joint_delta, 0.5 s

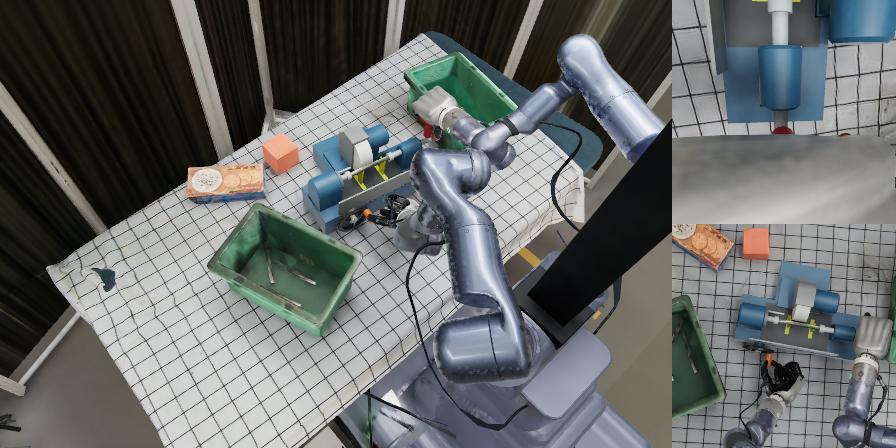R joints 74 -77 23 -102 20 86 -79, 484 -235 158, 9 -1 -100, 98 -17 9, 36, tips -13 92 122, -28 122 144, -27 72 89, -41 85 76, -54 84 63. L joints -128 -101 31 -95 12 43 96, 418 13 75, 74 52 -42, 5 -67 -74, 18, tips 0 100 109, 18 120 135, 22 85 85, 38 88 75, 62 88 84. Camera -26 490 1081, 41 -34 -85, -63 -77 0

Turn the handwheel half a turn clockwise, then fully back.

R500500500500500500500507t500500499i500499500l500500500 L550561530436578541497482t500500500m500500500r500500500l500500500
